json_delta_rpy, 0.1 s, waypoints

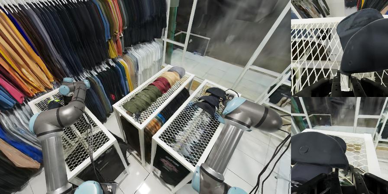R 787 -660 27, 71 -34 -62, -44 -90 -2, 29. L 624 838 21, -42 22 -88, 63 77 -10, 18. Camera -61 62 955, 69 4 -72, 4 -100 -2

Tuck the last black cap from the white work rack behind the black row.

{"right": {"position": {"x": -0.5, "y": 0.2, "z": 1.0}, "rotation": {"roll": -0.2, "pitch": 0.0, "yaw": 0.0}, "grip": 0.32}, "left": {"position": {"x": 0.6, "y": -0.2, "z": -1.1}, "rotation": {"roll": 0.2, "pitch": 0.1, "yaw": -0.2}, "grip": 0.00}}
